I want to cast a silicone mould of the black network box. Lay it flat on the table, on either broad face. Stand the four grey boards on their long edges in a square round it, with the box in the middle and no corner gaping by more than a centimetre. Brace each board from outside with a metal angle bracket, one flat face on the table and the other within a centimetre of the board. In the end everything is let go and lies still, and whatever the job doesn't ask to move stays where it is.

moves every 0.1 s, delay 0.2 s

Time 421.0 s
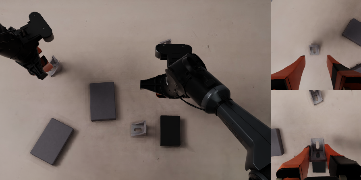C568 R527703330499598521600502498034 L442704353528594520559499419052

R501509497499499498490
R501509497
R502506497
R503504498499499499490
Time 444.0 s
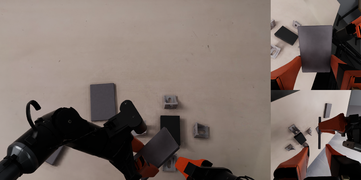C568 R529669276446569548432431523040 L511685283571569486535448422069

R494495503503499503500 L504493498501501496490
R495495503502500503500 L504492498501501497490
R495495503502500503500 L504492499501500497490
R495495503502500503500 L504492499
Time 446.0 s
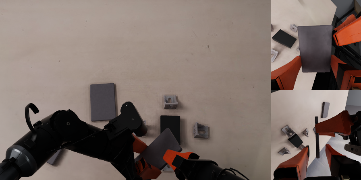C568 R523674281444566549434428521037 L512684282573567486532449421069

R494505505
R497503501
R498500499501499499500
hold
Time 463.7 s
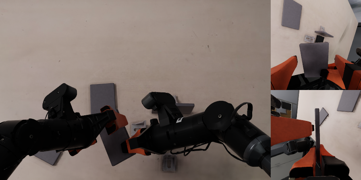C568 R498681289421561492557578527008 L488680299557578526574438526091

R514489503501499498492 L470515503503511516500
R520490504501500493492 L472517504502512516500
R526492504500501489492 L473519505502512516500
R531496505500503484492 L474520506501512516500
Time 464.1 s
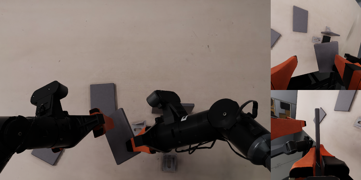C568 R501681290422562492559577525008 L479681299549584524583447515091

R534499505500505481492 L474520506501512516500
R533501504501505479492 L474519506500512516500
R531502504502506479492 L474520506499513515500
R530503505502506479492 L475520506498513515500
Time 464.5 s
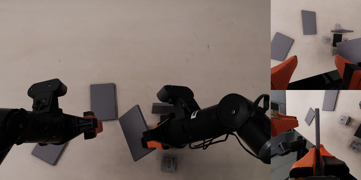C568 R510681292434574494572566522008 L472686301538590520592461502091

R530503506503507479492 L475520505498513515500
R529503506504508479492 L475520505497513515500
R529503507505509480492 L475521505497514514500
R529503508507509480492 L475521505496514514500
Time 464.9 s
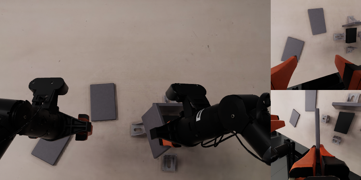C568 R520684294452588499587547516009 L465691302527595515596475488091

R529504508507509480492 L476521505496514513500
R528505510509509481492 L476521505495514513500
R527506510509509483492 L478519505495513512500
R520504508508507488492 L482515503496509509500
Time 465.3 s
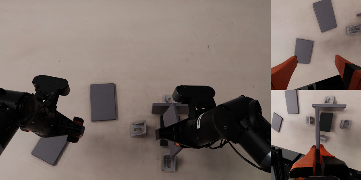C568 R529687295474596506596526508009 L458697304515598508595487473091

R516504507507505490492 L484513502497508508500
R513504507507504491492 L486512502497507507500
R511504507506503492492 L487512502497506506500
R510504507506503493492 L488511502497505506500
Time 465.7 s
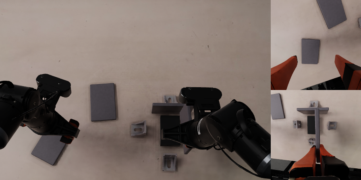C568 R536690296490599513600510502009 L454702305507600503592495461091

R508503507505502494492 L489510502497504505500
R508503506505502495492 L491510502498504504500
R507503506505502495492 L494511502499503503500
R506503505505502496492 L495511501499503503500
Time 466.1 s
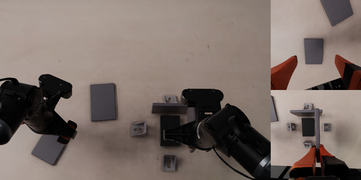C568 R538691297496599516600504500009 L452704306503600501590498457091

R504501505504501497492 L496508501
R502500504503500499492 L496507500
R501499504 L496506499
R501499504 L496505499
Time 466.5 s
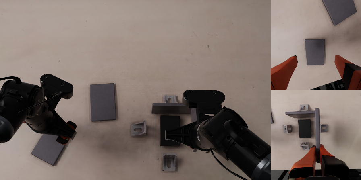C568 R540692297500598519600500497009 L451706307502600501589499455091

R501499504 L496505499
R501499503 L496505499
R501499502 L497504499
L498503499
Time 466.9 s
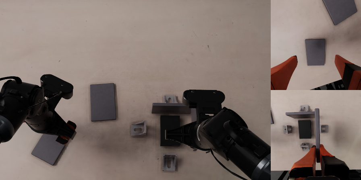C568 R540692298500598520600500498009 L451706307501600501589499454091

L498502499
hold
hold
hold
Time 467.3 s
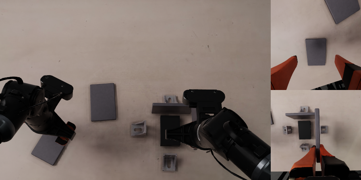C568 R540692298501598520600500498009 L450707306500600500589500454091

hold
R499503500 L501511497
R499507499498501500492 L502522495499500500500
R500517500 L503532496
R501525501499501499492 L504535498499499499500
R500532501 L504532500
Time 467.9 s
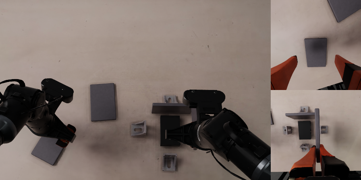C568 R540692298500598521600500498009 L450711305500600499589500454091

R499534500499500499492 L504528501
R500533502 L504519501
R503531504499500500492 L504512500
R503525504 L502504503
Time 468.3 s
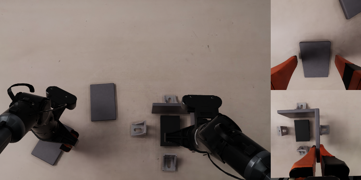C568 R540703298501598520600500497009 L450723305500600499589500454091

R503520503 L501499506502500500500
R502513502 L501498505
R502510501 L501498505
R501506500 L501498505501499499460
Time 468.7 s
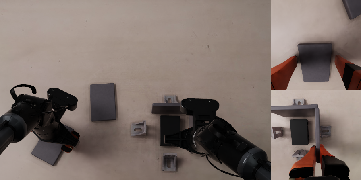C568 R541708299500598520600500497009 L450724305500600499589500454091

R500505499499500499492 L502498505501500499460
R500504498 L502499504501500499460
R500504498 L502498504501500500460
R500504498 L504493502501500499460
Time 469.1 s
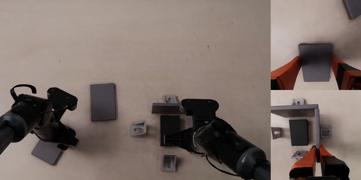C568 R541709299500598521600501497009 L450724305500600499589500454069

R500504498 L505488500500500499460
R500504499 L503480499500498498490
R500504499 L502473498500496497490
R500502499499500499523 L509465499502492493490
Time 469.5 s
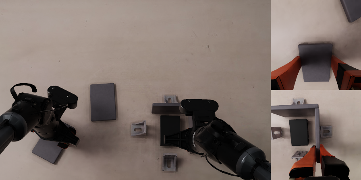C568 R541710299500598520600500497009 L450722306500600500589500454069

R500501500500500500523 L515462499503489489490
R500500500500500500517 L518464500503488487490
L519468500503489487490
R500494500 L518471499502490488490
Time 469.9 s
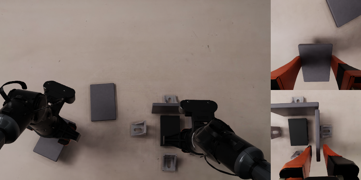C568 R541710299501598520600500497029 L453714307507600502592494460069

R500488501500500501500 L518473499502490488490
R499479498 L518473500502490487490
R498471496 L518473500502490487490
R492464495501500506500 L518473500501491486490
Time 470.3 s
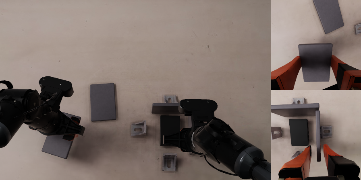C568 R540709299501598520600500498030 L459706307519598506594484470069

R486459495501499512500 L519473500501491486490
R476459496503497517500 L519473500501492486490
R470460498505497521500 L519473500501492486490
R477472499504498516500 L514479500501494490490
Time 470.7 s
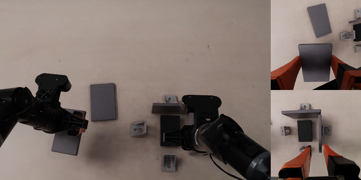C568 R537697298491597522600509499030 L465699307533594509593469480069

R475473500504497517500 L514479500501495490490
R472470501505496518500 L515477500501494488490
R465465499506495521500 L518474500501493486490
R461463498506494522500 L519473500501493485490
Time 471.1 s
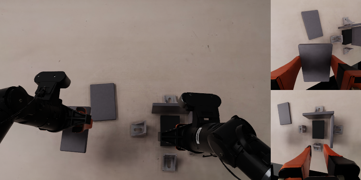C568 R530691297477594524597523502030 L469695308541591512591461485069

R471471498505496517500 L514479499500496489490
R470471498506495517505 L514480498500496489490
R467468498506495518505 L516478498500496488490
R473473499505496515500 L513481498500497491490
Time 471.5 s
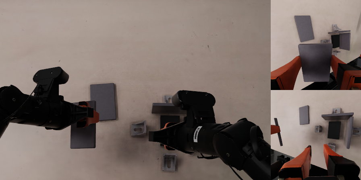C568 R521683296458587526591541508031 L473690309551585515586450492069

R471474500505496515500 L514482496500497490490
R469475500505496515500 L513484495499498490490
R471477501505497514500 L513485495499498490490
R474478501504498512500 L512486495499498491490
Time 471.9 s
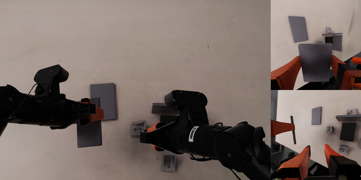C568 R512677296445579527583554513034 L477686309558580517582442496069

R478482501504498510500 L511487494499499492490
R480484502503498509500 L510487495500499493490
R483486502503499508500 L509489495500499493490
R485487502503499507500 L508490494500500494490
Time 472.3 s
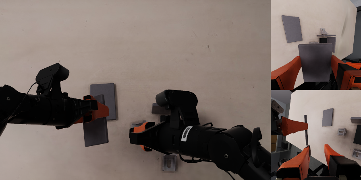C568 R505673295435571527576562518034 L480683309563575518577436499069

R487488502503499506500 L507491495500500495490
R489491502502499505500 L507491498500499495490
R490494502501500504500 L507492500501499495490
R490496502501500504500 L507493502501498495490
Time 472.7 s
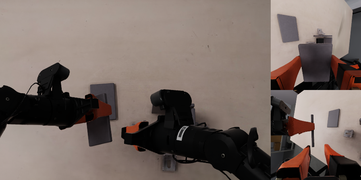C568 R500670295431567528572566520034 L482681309567572519573432501069

R492496502501500503500 L506495502501499496490
R494495501 L504496501501499497490
R496495501 L503498499
R497495502 L503499498
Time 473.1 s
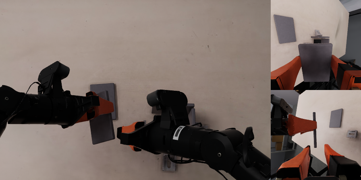C568 R499671295430565528571568521034 L484680310569570520571430502069

R497495502 L503499497
R497495502 L502499497
R498496502 L502499498
R498496501 L501498498
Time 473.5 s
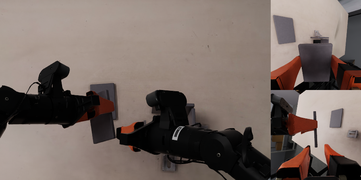C568 R498671295429565528571568521034 L484680310569569521570429502069

R499498501 L501498499
hold
hold
hold
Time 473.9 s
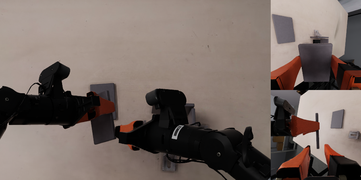C568 R498669295429564528570568521034 L484680310570569521570429502069

hold
R495505503
R489510507501500500500
R483515509
R480516509
R481515508501499501492
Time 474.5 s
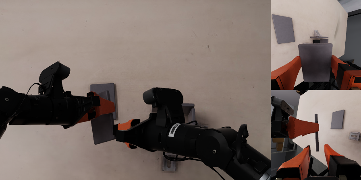C568 R495672297429564529570568521034 L484680310570569521570429502069

R483512506501499501492
R489508504501500501495
R493504503
R497501501
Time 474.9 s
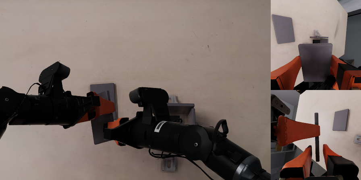C568 R489677299428564528569568522027 L484680310570569521570429502069

hold
hold
hold
hold
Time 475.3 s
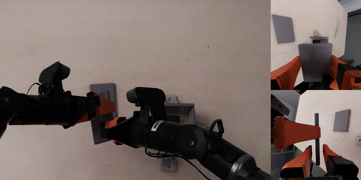C568 R489678300428563529569569522027 L484680310570569521570429502069

hold
R500500499500499500473
R500500499500499500473
R500500499499500500487
R500500499499500500492
R500500499499500500492
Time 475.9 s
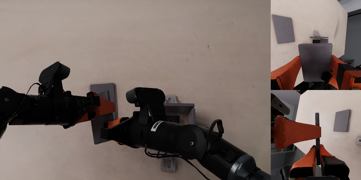C568 R489678300428563529569569522008 L484680310570569521570429502069

R500500499499500500492
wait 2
L500500500500500500524
L500500500500500500524
L500500500500500500520
hold
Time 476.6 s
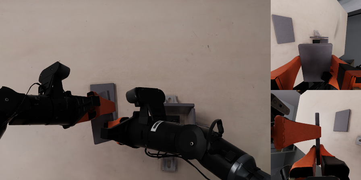C568 R489678300428563529569569521008 L484680310570569521570429502080

hold
hold
hold
L497494499
L493488498
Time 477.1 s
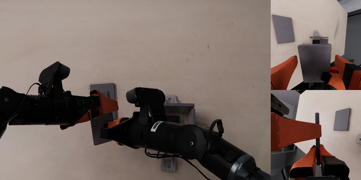C568 R488678299428563528569569521008 L484680310570569521570428502091

L487484496
L482482495
R505499498500500499492 L476492498498501504500
R510498496499499499492 L471501502496502507500
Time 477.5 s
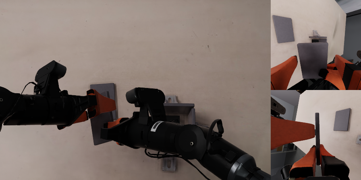C568 R488678299428563528569569522008 L483676309570568521569428502091

R513494497498500499492 L467509506495502510500
R514489497498500499492 L465514507494502512500
R518493499496501495492 L466520508492502514500
R521498500494501492492 L466522508491502515500
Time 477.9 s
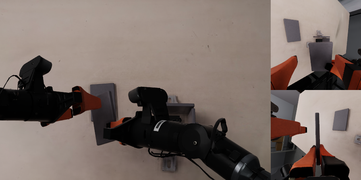C568 R491677299429565527570568521008 L473675310565574519575434502091

R523506503492502487492 L475526509489502518500
R523512504491503484492 L483528509488502520500
R522514504492503481492 L495530514491501521500
R521517503493504479492 L504530517493499522500
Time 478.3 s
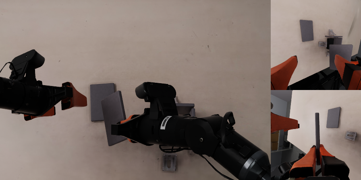C568 R497677300436573523576562517008 L465680313553584512584446504091

R520517503495505478492 L512529518496498520500
R520515504497506478492 L516527518498498519500
R519514505499507479492 L519525517500498517500
R518514506500508479492 L521524516502498517500
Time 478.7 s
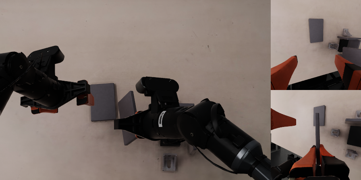C568 R503681301455587520589544511008 L468689317533594504594467506091

R517514506502509479492 L521524515503497516500
R516513505503509481492 L518523514504497514500
R512510504502507486492 L512519512503498510500
R510508503503506488492 L509517511503498509500
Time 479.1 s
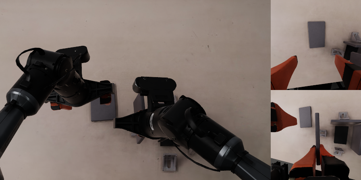C568 R508685303478595523597522505008 L476696320516599506598484506091

R508508503503505490492 L507515511503499508500
R508507503503504490492 L505514511504499508500
R507506502502504492492 L504513510504499507500
R506504501502503494492 L502510508503499505500
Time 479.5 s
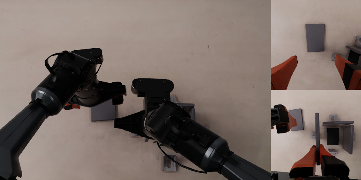C568 R511688304492596527600508500008 L480701322507599508599492507091

R504505501502503496492 L501510506502499504500
R502506501502502497492 L500511505501500503500
R502507500501502497492 L500512504501500503500
R501507500501501496492 L499513504500500504500
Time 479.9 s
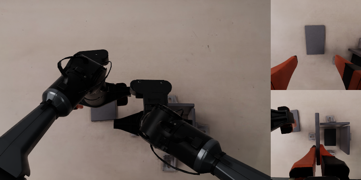C568 R512689305498595530600503499009 L481703323503599510600496507091

R501506500501501497492 L498511503500500503500
R502504500 L497509503
R502502499 L498506503
R502502499 L498505503
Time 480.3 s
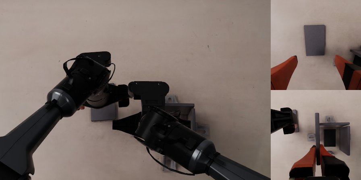C568 R512691305500595531600500498009 L482705323501599510600498507091

R502502499 L497505503
R502502499 L498504502
R502502499 L499503502
R502502499
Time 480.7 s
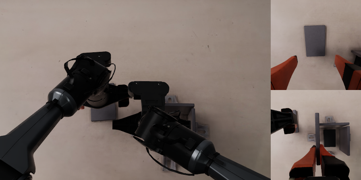C568 R512691306501595531600500498009 L481706324500599510600499507091

R502502499
R501501499
hold
hold
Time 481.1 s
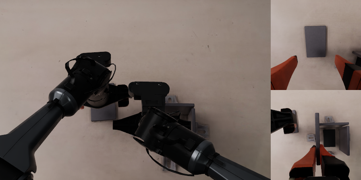C568 R513691305501595531600499497009 L481707324500599510600500507091

hold
R499503501499500501492
R497506502498500502492
R499516503
R502524504499501502492
R500530504
R498531503
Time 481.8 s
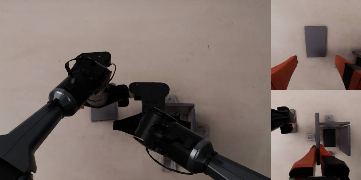C568 R513694305502595530600499497009 L481707324500599510600500507091

R495529501501500502492 L498511499499500501500
R493526499 L497523499
R493520499501499502492 L495533501499499501500
R493515500501499502492 L493539502
